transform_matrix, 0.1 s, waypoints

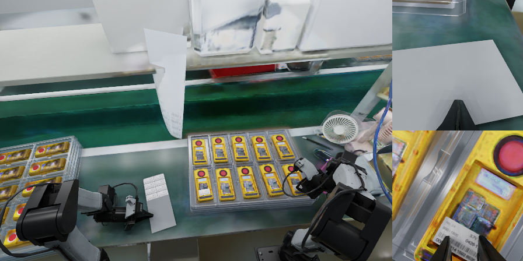R 221 -432 74, 35 20 -92, 49 -87 0, 23. L 191 176 14, 2 -90 -44, -100 -4 3, 0. Camera -104 -10 847, 65 -4 -76, -9 -100 -3
right matrix: 0.798 0.492 0.348 0.221 0.451 -0.871 0.195 -0.432 0.399 0.001 -0.917 0.074; gripper: 0.023
left matrix: 0.043 -0.999 0.024 0.191 -0.443 -0.040 -0.896 0.176 0.896 0.028 -0.444 0.014; gripper: 0.000

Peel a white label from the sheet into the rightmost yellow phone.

right matrix: 0.795 0.496 0.350 0.223 0.445 -0.868 0.219 -0.432 0.413 -0.018 -0.911 0.102
left matrix: 0.020 -1.000 0.017 0.191 -0.520 -0.025 -0.854 0.182 0.854 0.008 -0.521 -0.001
